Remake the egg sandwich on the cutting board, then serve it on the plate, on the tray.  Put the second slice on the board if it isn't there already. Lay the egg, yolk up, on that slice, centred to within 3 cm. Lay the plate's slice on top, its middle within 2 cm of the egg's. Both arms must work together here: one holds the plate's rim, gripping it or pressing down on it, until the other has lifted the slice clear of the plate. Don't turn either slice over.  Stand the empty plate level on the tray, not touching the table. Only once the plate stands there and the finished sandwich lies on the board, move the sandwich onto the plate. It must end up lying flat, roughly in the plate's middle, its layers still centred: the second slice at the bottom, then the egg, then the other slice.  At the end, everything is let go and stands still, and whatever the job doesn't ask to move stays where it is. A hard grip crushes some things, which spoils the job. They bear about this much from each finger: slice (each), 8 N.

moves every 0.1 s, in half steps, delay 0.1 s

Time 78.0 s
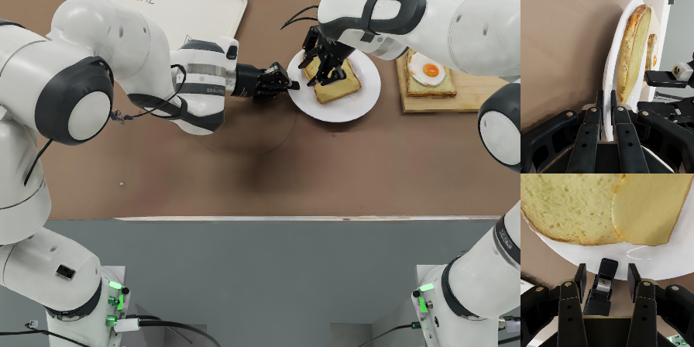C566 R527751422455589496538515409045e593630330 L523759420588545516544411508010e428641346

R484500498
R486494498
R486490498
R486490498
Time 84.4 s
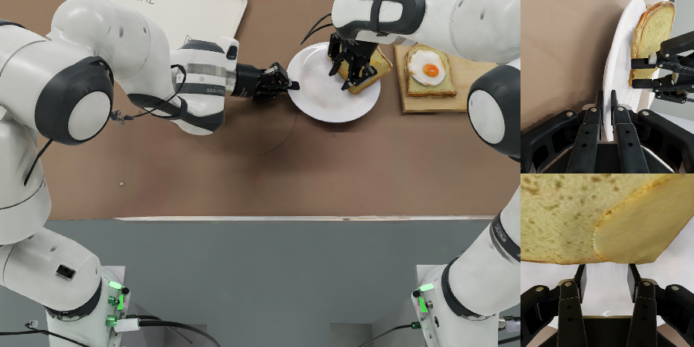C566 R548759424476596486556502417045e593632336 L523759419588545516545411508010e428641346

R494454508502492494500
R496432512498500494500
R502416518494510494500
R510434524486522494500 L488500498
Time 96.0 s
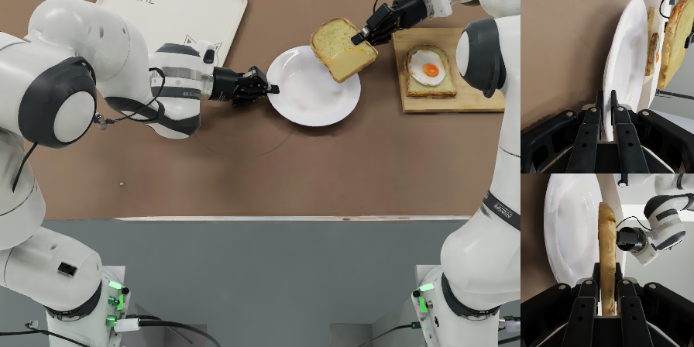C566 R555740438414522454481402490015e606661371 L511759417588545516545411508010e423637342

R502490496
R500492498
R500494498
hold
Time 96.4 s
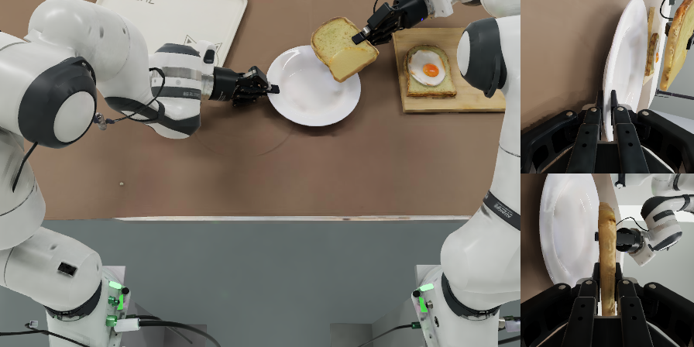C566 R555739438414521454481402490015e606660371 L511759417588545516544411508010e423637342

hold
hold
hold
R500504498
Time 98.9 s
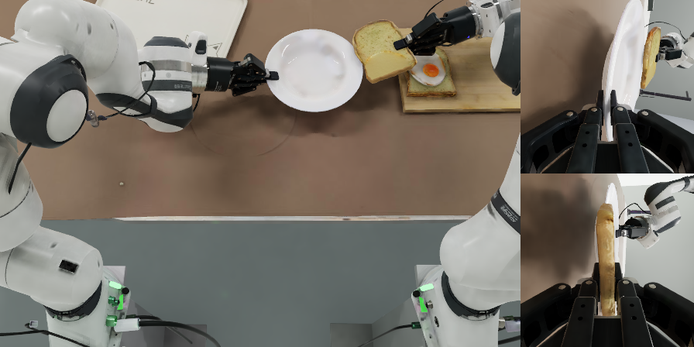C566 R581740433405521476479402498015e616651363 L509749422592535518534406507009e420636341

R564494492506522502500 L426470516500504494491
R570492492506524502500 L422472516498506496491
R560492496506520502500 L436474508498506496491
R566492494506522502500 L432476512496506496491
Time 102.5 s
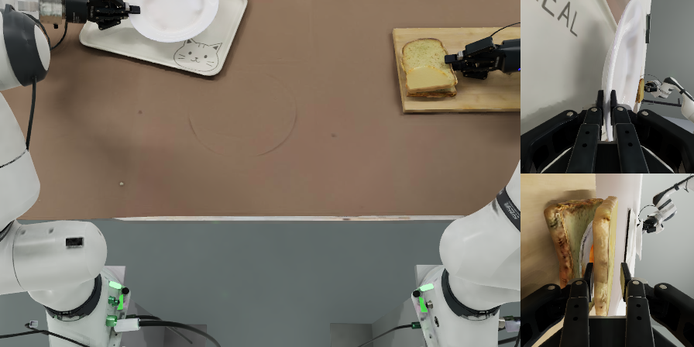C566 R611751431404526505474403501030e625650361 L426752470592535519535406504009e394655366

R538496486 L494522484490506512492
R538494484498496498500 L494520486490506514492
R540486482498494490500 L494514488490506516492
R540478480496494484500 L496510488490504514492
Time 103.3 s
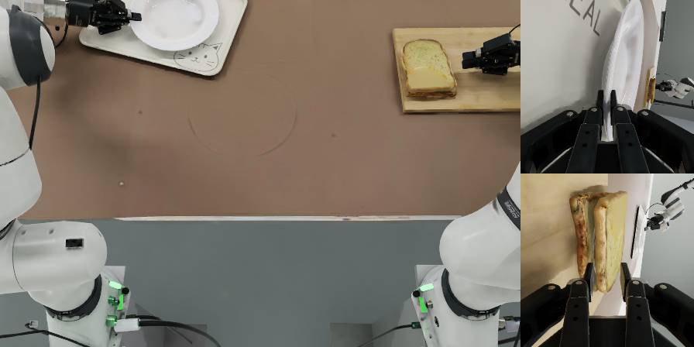C566 R621749432406534506466406499030e626649360 L426757470589542517542409505017e396656367

R508466476492498478500 L496498484492504510500
R506468474492498480500 L496500482492504510500
R506470472492498480500 L496500482490504510500
R506474468492498482500 L496498486492502508500
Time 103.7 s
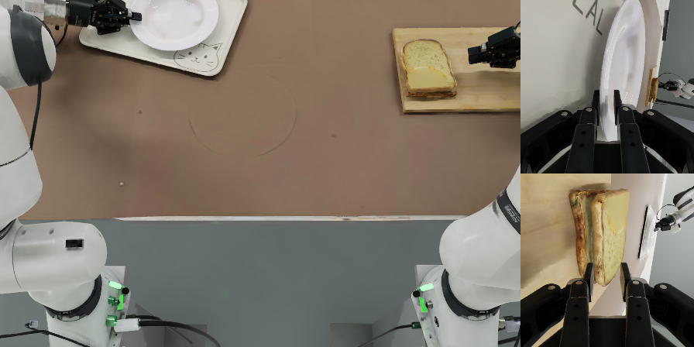C566 R623746433409542506458409499030e624646357 L425757470588544516544410506018e396656367

R502480466492500488500 L496496486494502506500
R498484466492500492500 L496496486496502506500
R496490466492500494500 L496496486496502506500
R496492464492500494500 L498496486496502506500
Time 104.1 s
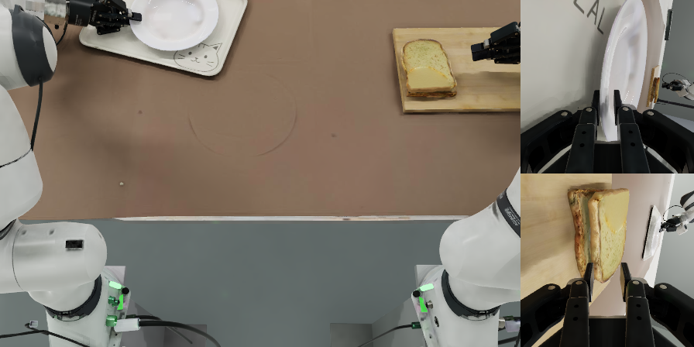C566 R624745433411544505455410499030e624645355 L425758469588545515545411506018e397656367

R496492466492500494500 L498496488496502504512
R496492466492500494500 L500496490498500502512
R494488472494500496500 L500500492498500500512
R494484482 L500502492
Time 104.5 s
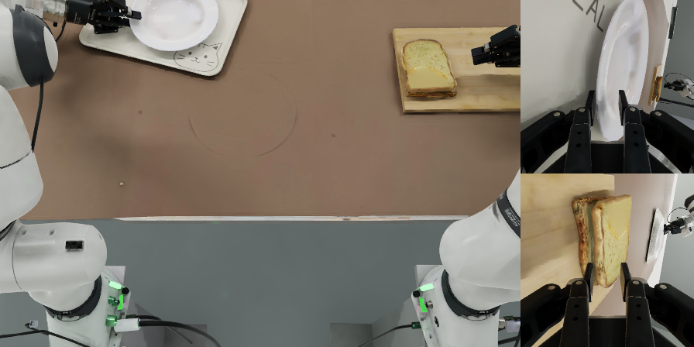C566 R624745430412546504454411502030e623643354 L425756469587547514547412507030e397655367

R496488490 L500504492
R498494498 L500504494
hold
R500506504
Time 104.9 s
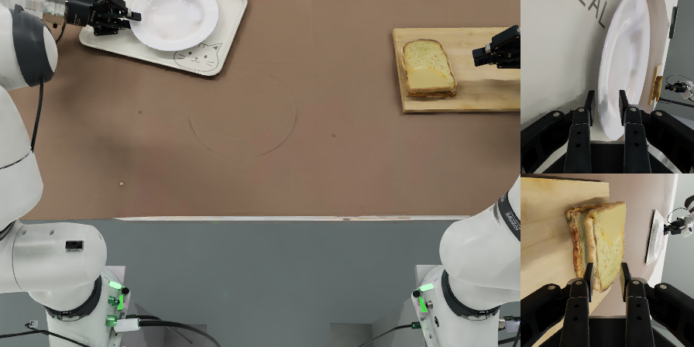C566 R624743429412547504453412502030e623641351 L425757468587547514547412508030e397655366

R500506504
R502506504
R504504504
R506504502
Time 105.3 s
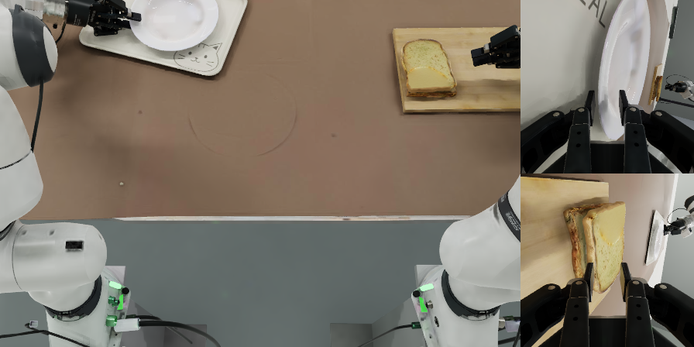C566 R623743429412547504453412502030e623641351 L425757468587547514547412508030e397655366

R506504502
R506504502
R506504502
R504504504
R502502504
R502500504
R502500506
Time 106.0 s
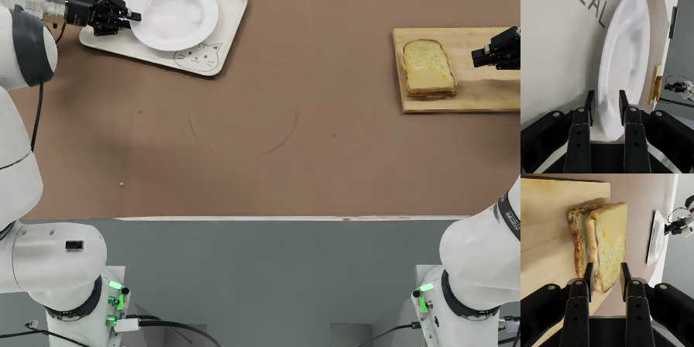C566 R624744429412547504453412503030e623641351 L425757468587547514547412508030e397655366

R502498504
hold
hold
hold
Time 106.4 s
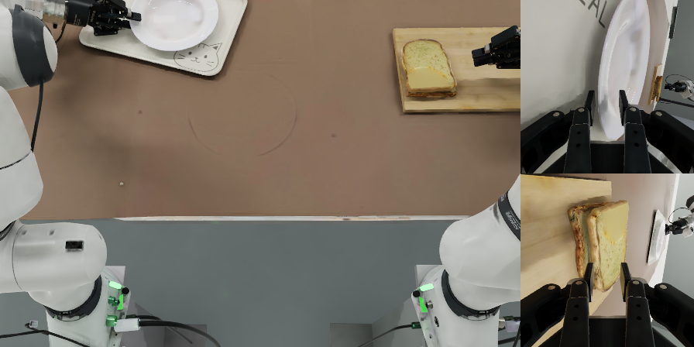C566 R624744429412547504453412502030e623642352 L425757468587547514547412508030e397655366

hold
hold
hold
hold
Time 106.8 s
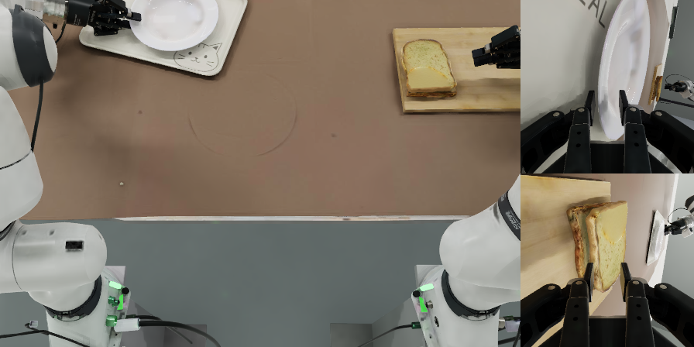C566 R624744429412547503453412502030e623642352 L425757468587547514547412508030e397655366

hold
R500502502508488494500 L490498498500500502500
R500504502516476486500 L478498496
R502508502522466480500 L466496494500500506500
R504510502524462476500 L460494492500502506500
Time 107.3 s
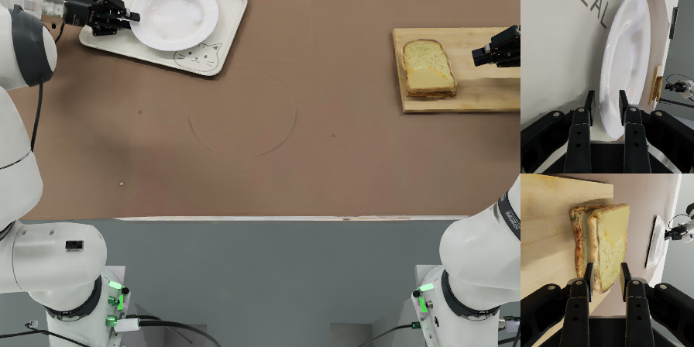C566 R624743429413550499450414494030e623642352 L423757468587548514547412508030e397654366

R504512504524460474520 L462464492500502508500
R504514506526460474520 L466436494498502508500
R502514506526462474519 L498420490498502508500
R502514506526462474505 L528412486496500506500
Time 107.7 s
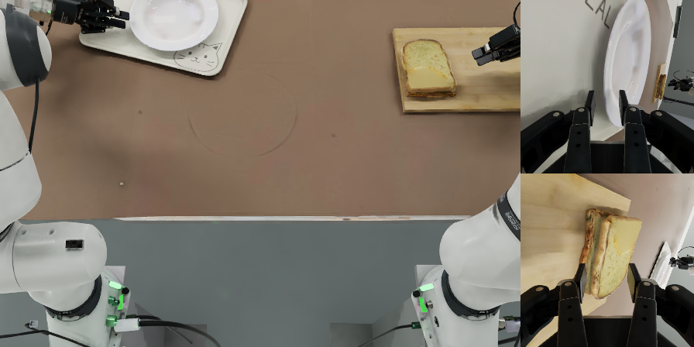C566 R625744429421560489444421473050e621642353 L417751467585551514550414506030e396652363

R502510504520472480500 L538434484494500506500
R502506502518474482500 L562464478494500504525
R502502500518476484500 L578488476494500504525
R504502500518476482500 L592504476494498504525
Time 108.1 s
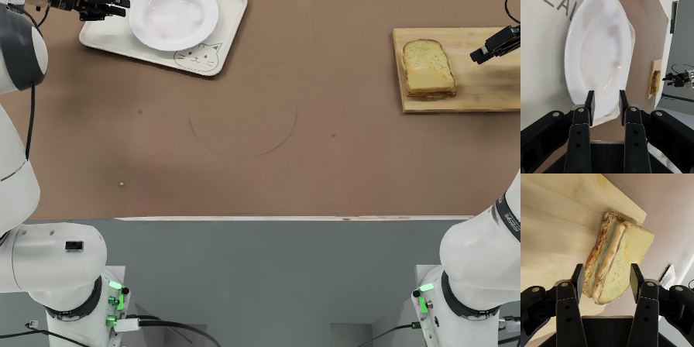C566 R625746430428568483443429459050e619642353 L424742464585551512551414504042e398646358

R500498498516482486500 L576508484494496502513
R498496498516480486500 L578504486494494502500
R498494496518478484500 L580498488496494500500
R498494496520476484500 L590494488496492500500
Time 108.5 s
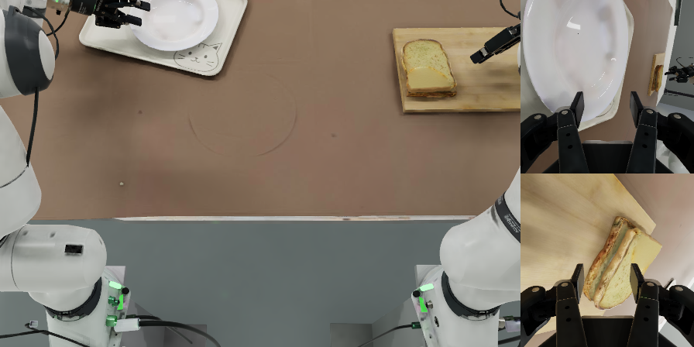C566 R626748430434573480443435449050e618642353 L436744461585553509553415504055e402644356

R496492496516480486500 L574492492496492500500
R494492494516480486500 L578492490496492500500
R496494494518478486500 L580492490496492498500
R496494494520476484500 L590492488496492498500
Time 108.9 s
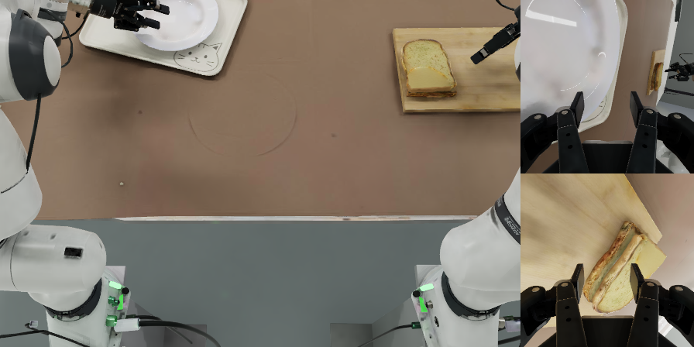C566 R627748431441578479446442439050e616641352 L447744458585553508553415503055e406643354

R494494492516482488500 L572494492496492498500
R492494488516482488500 L576494492496492500500
R494496486518478488500 L580494490496492500500
R494498484520476486500 L592492488496492500500
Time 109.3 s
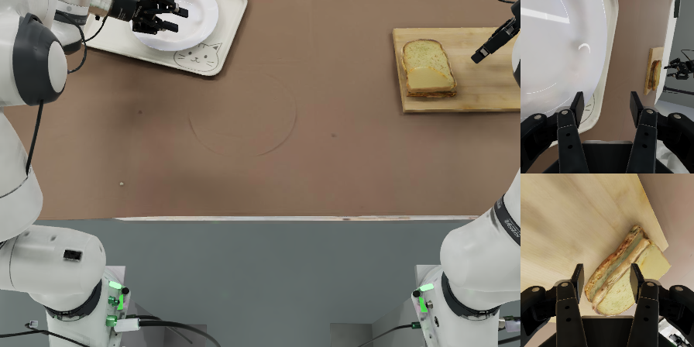C566 R628748433448583478449449430050e615640351 L458744456585552507552415503055e409641353

R492496482516482488500 L574494492496492498500
R490494482516480488500 L576494490496492498500
R490494482518478488500 L578494490496492498500
R492496484520476486500 L588494488496492500500
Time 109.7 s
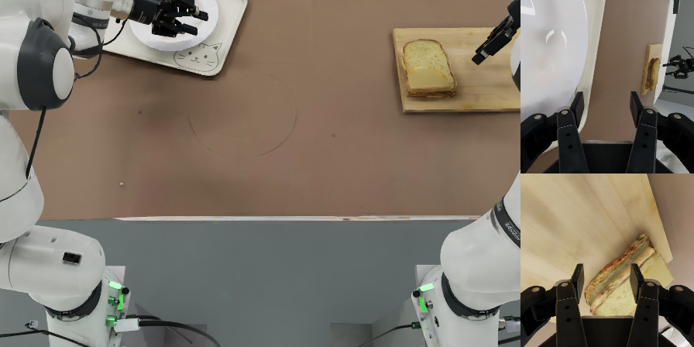C566 R628749433456587478454457423050e613638349 L470744453585552506552415502055e412641351

R490496482516482490500 L574492492496492500500
R490496482516480490500 L578492490496492500500
R492496482518478488500 L580492490496492498500
R492496482520474486500 L588492488496492498500
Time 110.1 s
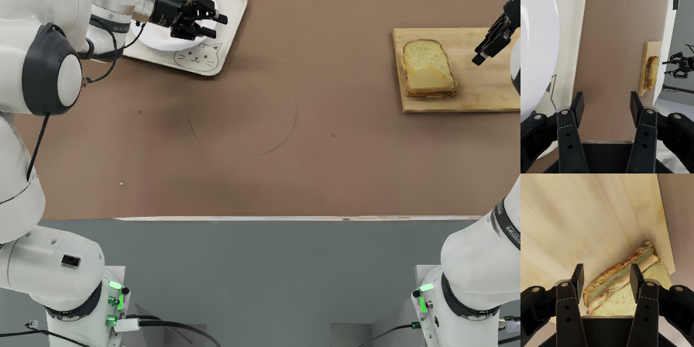C566 R629750433463591480460464416050e612637347 L482744451585552506552415502055e415641350

R490494480516480490500 L572494492496492500500
R488494480518480490500 L576494490496494500500
R490494480518478488500 L580494490496494500500
R492496482520476486500 L590494490496494498500
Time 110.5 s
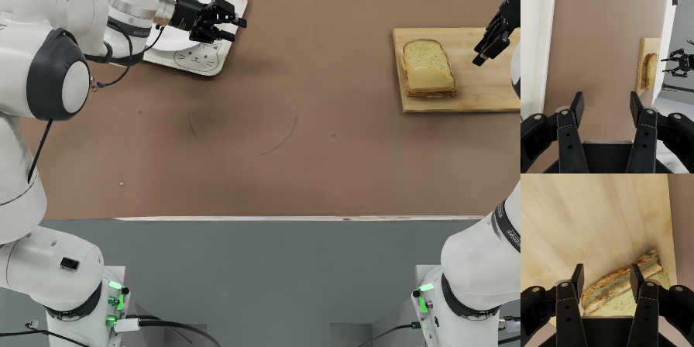C566 R629750434471594482467472410050e611635344 L493743448585552504552415501055e418641350

R490494480516480490500 L574494496496492498500
R488494480516480490500 L580494498496492498500
R492494480518478490500 L584496500494492498500
R492496482520474488500 L596496500494494498500
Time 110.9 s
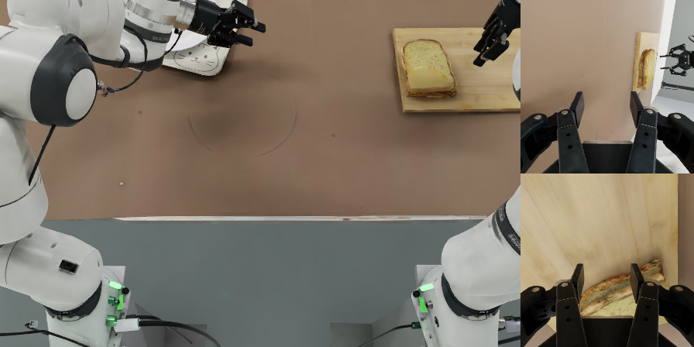C566 R629750434478596485474480405050e610633341 L503743444586552504552414500055e421641349

R490496480516480492500 L580496506494492498500
R488494478516478490500 L586500508496492498500
R490494480518476490500 L590502510496492498500
R490496480520474488500 L602504506496494498500
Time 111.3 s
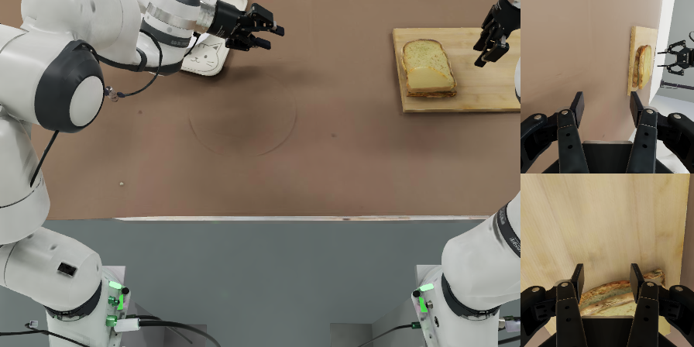C566 R630751435485598489484487402050e610632338 L514742441585552503552414500055e424641348

R488496478516480492500 L586504510494494498500
R484504478516480492500 L590506510494494498500
R482512478516480492500 L592506510494492498500
R480518480516476490500 L602504508496492496500
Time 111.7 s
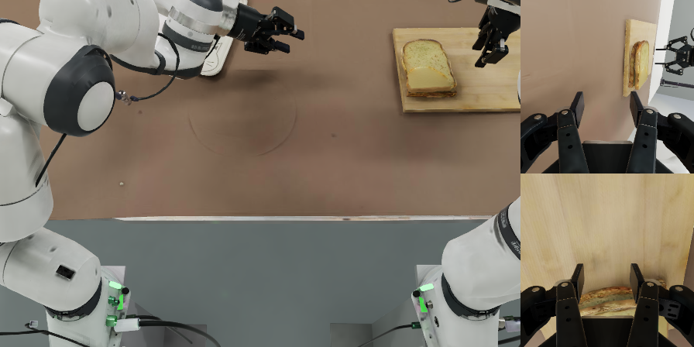C566 R630752435491599494493494400050e610631336 L525742439585552502552415499055e428643349

R480514478514482492500 L586504510496492496500
R476520478510488496500 L592504508494494496500
R474524478508492500500 L594504508494494498500
R474530480506494500500 L606502508494494498500
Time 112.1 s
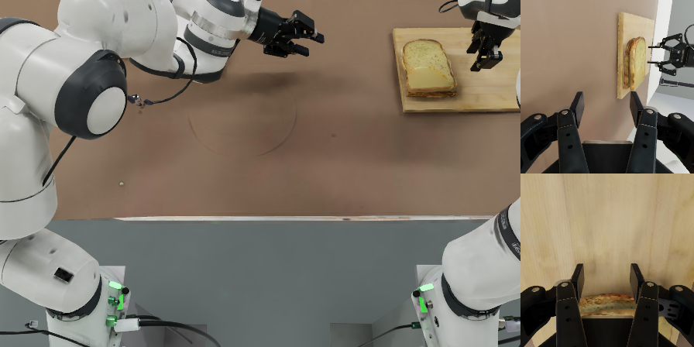C566 R628756435495600497499497400050e609631336 L537742436586551501551414498055e432645350

R478524482506496500500 L588504510494492498500
R482516484506496500500 L592506508496494498500
R486510488 L594506506496494498500
R490504490 L604506504494494498500
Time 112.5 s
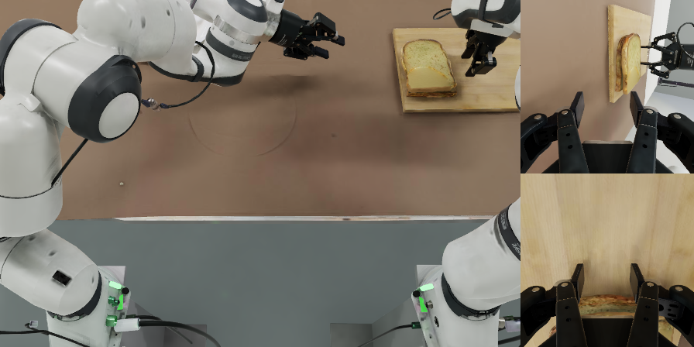C566 R626759434496600498500498400050e609631336 L548742434586551500551414498055e437648351

R492502490 L588506506494494498500
R492502490 L592510506494494498500
R492502490 L594514506496494500500
R492502490 L602514504496494500500
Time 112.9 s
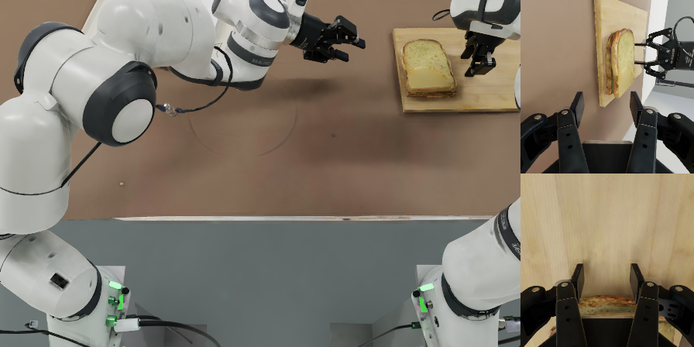C566 R626759434496600499501499400050e608631335 L560742432586550500550414498055e442653352

R494498490 L598530504496496500500
R496494492 L588540508496496500500
R498490494 L572546512496494500500
R498490496 L556540518496494500500
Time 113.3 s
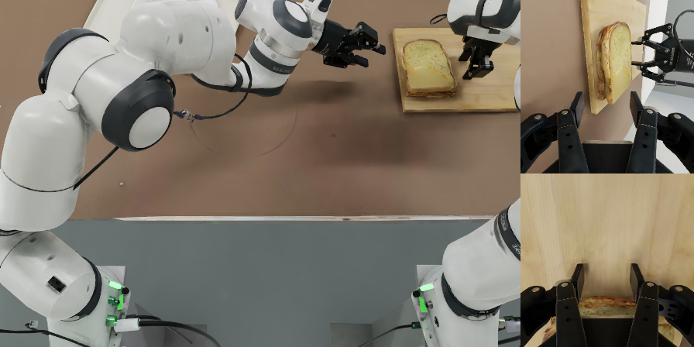C566 R625760433496600500501500400050e608630335 L571745430586550499550414497055e447658354

R498494498 L544536518496494500500
L536532518496494500500
L530528516496492500500
L528526514496492500500
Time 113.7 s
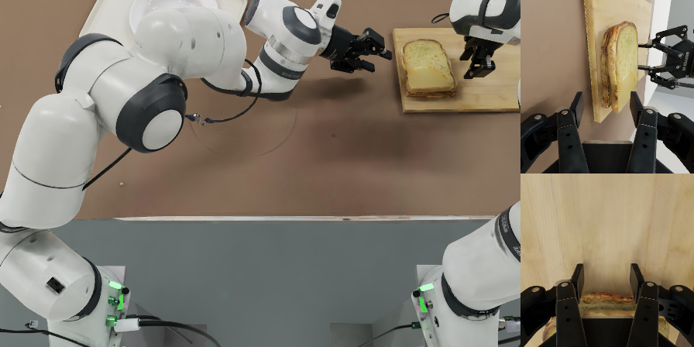C566 R625759432495600501501501400050e609630333 L574750430586550499550414498055e450663355

L528526512496494500500
L528524512496494500500
L528524512496494500500
L526524512498494500500
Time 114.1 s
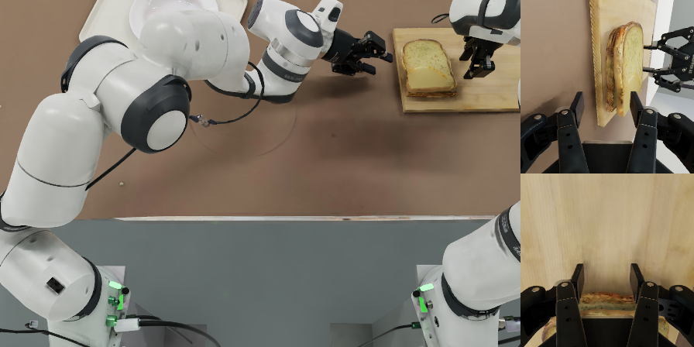C566 R625759432495600500501501400050e609630333 L575753430586550499550414498055e451665356

L524518512498494500500
L522514512498494500500
L520508512498494500500
L520506512498494500500
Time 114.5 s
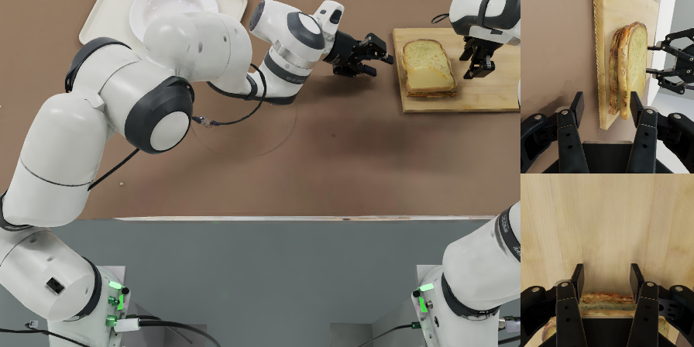C566 R625759432495600500501501400050e609630333 L576754431586550499550414499055e452666357

L518506510498494500500
L518508510498494500500
L516508508
L512508506
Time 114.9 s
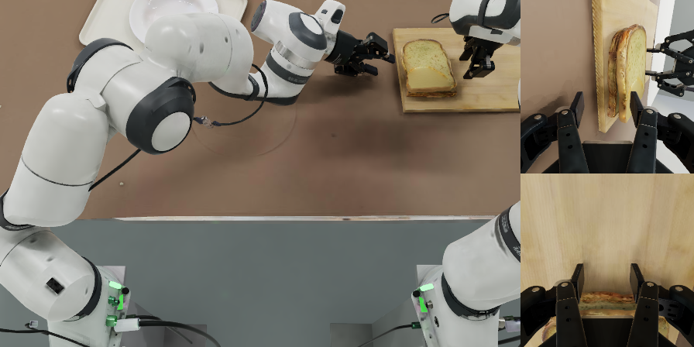C566 R625759432495600501501501400050e609630333 L577755431586550500550414499055e452667357

L508504504
hold
hold
L496496500
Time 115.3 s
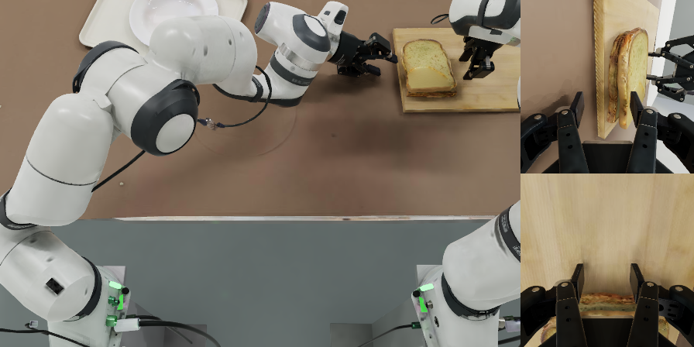C566 R625760432495600500501500400050e609630334 L579755432586550501550414501055e453669357

R500498504 L496498498
R500498504 L496498498
R500498504 L496498498
L496498498
L496498498
L496498498
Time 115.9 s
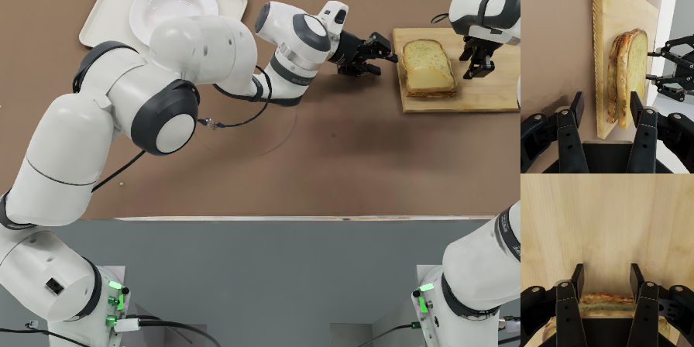C566 R625759433495600500501500400050e609630334 L579755432586550501550414501055e453669357

L496498498
L496498498
L496498498
L496498498
L496498498
L496498498
L496500496
L496500496
L496502496
L498502496
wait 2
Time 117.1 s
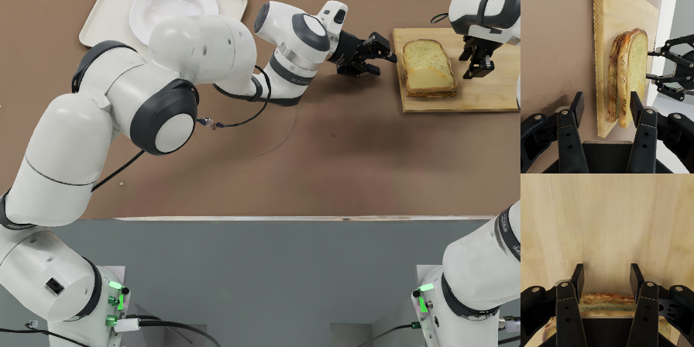C566 R625759433495600500501500400050e608630334 L578755432586551501551414501055e453669357

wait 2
R496504498 L514502500
R492510498 L526504500
R488516498 L538508500
R486522498 L548510504500500496500
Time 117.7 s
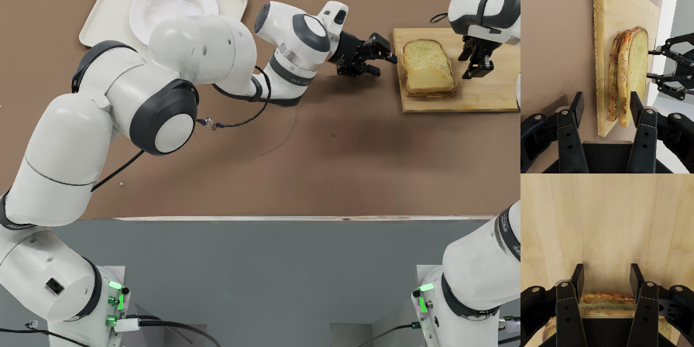C566 R624760433495600500501500400050e608630334 L579755431586551500551414501055e454669357

R490518500 L554512508
R496514500 L554516514
R492508502 L552518516
R486504502 L550516518
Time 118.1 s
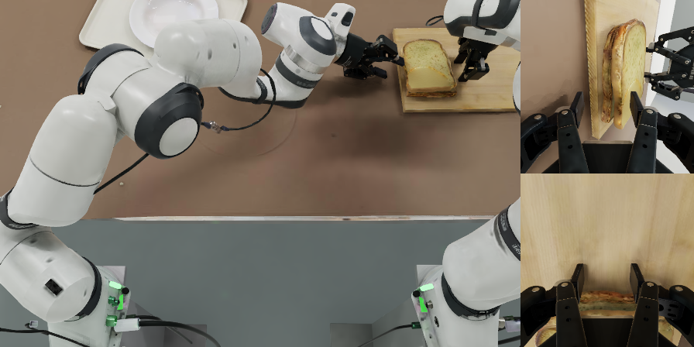C566 R623762432495600499502499400050e608631335 L583755430587550499550413501055e455671357

R480504504 L546514518
R476504502 L542514518
R478504502 L534514518
R480504500502506500500 L526514518
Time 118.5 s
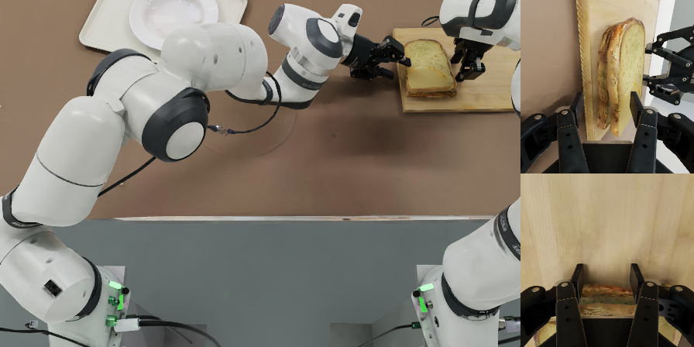C566 R619762432494600499503499400050e607631335 L587756430587550499550413501055e457674357

R482504500502506500500 L520512518
R482502500502506498500 L518512518
R480502498502506498500 L518510516
R478502498502506498500 L518510516
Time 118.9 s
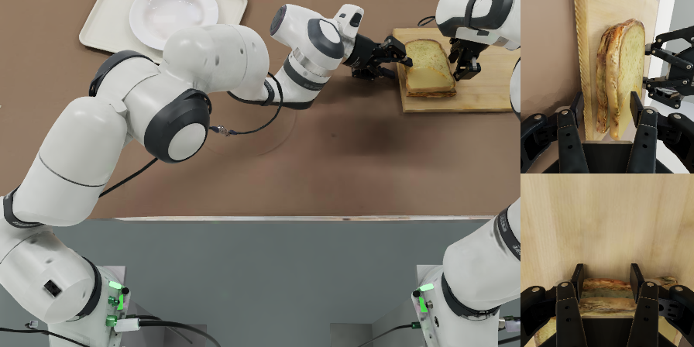C566 R617762433494600499503499400050e607631335 L587756430587549499549413501055e458676357

R478502498 L518508514
R480502498 L514504514
R480502498 L508504510
R480502498 L502504506
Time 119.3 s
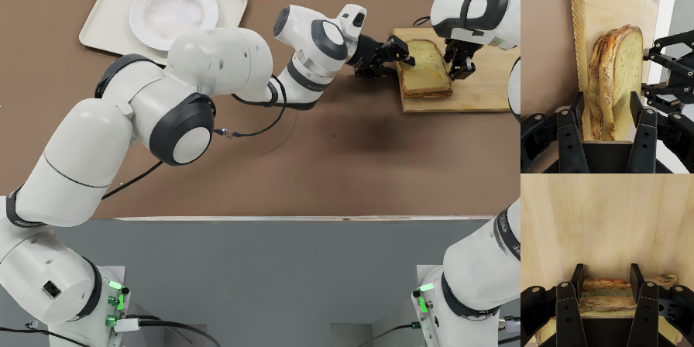C566 R614762433494600498502499400050e606631335 L590757432587549500549413501055e459678357

R484502496 L496500502500500494500
R488502496 L494494500500500488500
R490502496 L492490500500500482500
R490502496 L490486500502500476500
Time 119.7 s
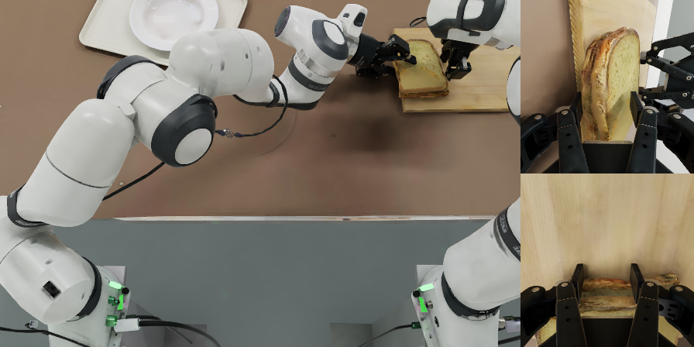C566 R613762433494600498502498400050e606631335 L590757432588547501547412501055e459679358

R488502496 L488482498502502472500
R484502496 L488478494502502472500
R482502496 L486476490502504472500
R478502496 L486476488502504472500
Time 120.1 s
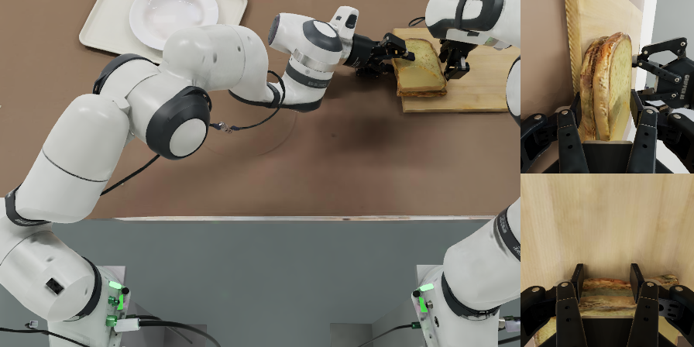C566 R611762433494600498502498400050e605631335 L590755434593537502537407502055e457680361

R476502496 L488480486502504478500
R472502496 L490484486502504484500
R470502494 L492486486502502490500
R468502494 L494488486502502492500
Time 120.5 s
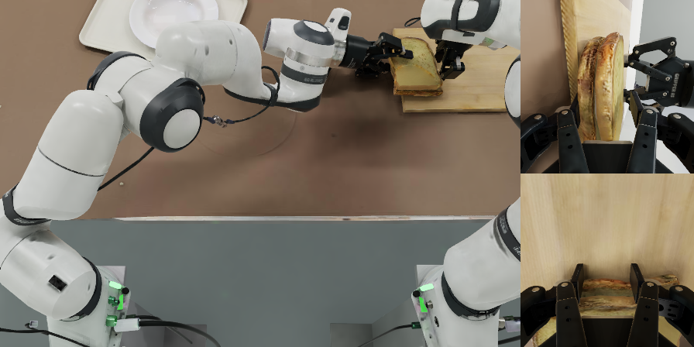C566 R608762433494600498502498400050e605631335 L589754434595531501531405502055e454680363

R470502494 L494488486502502492500
R474502494 L494488486502502492500
R478502494 L494490484502502494500
R478502494 L494490486
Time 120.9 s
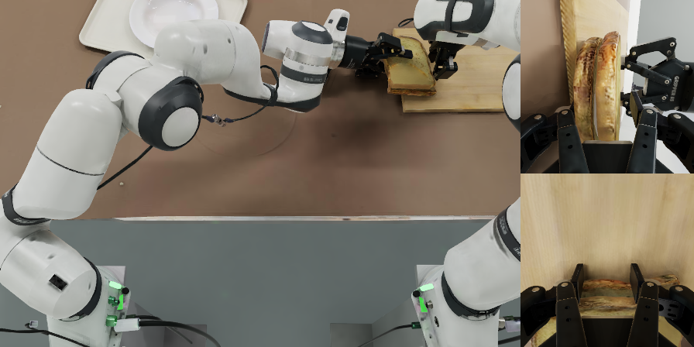C566 R605762433494600498502498400050e604631335 L589754434596529502529404502055e454680363

R478502494 L496492486
R480502494 L496492486
R484502494 L496492490
R490502494 L498494492
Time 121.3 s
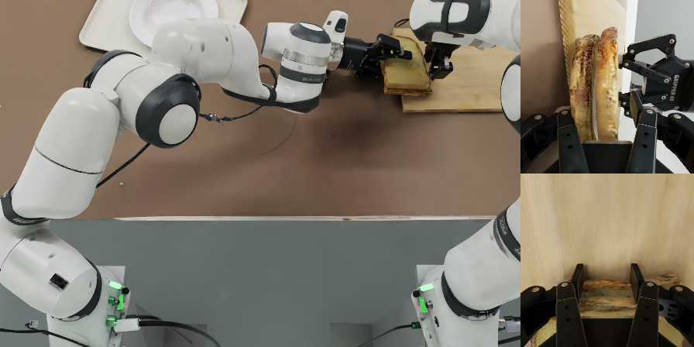C566 R602762433494600498502498400050e604631335 L588754432596528501528404501055e453679363

R492502494 L498494496
R494502494504504496500 L500492498
R496502494 L500492500
R496502492 L502492502
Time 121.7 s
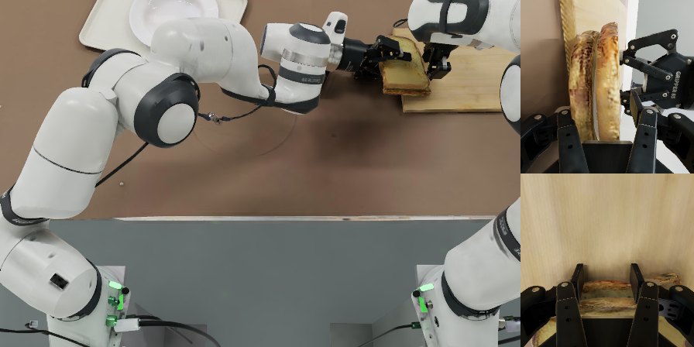C566 R602762433494600499500499400050e604631335 L588754432596528501528404501055e453678363

R496502492 L502492502
R498502492 L502492504
R498502492 L502494504
R498502492 L502496502
